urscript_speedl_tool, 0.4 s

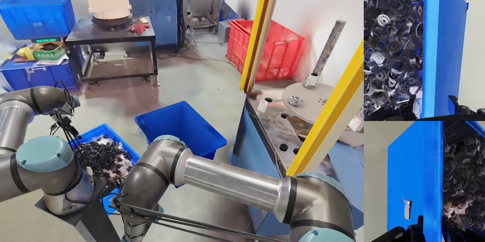R -337 1021 598, -49 71 51, -48 -71 51, 30. L -697 1014 977, 53 81 -25, -59 57 58, 51. Camera 1236, 0 66 75, 100 0 0

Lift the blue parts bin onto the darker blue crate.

speedl(in_tool([0.000, 0.000, 0.000, 0.00, 0.00, 0.00]), a=5) # right
rq_move(254) # right
speedl(in_tool([-0.001, -0.001, 0.001, 0.01, 0.01, 0.00]), a=5) # left
rq_move(154) # left
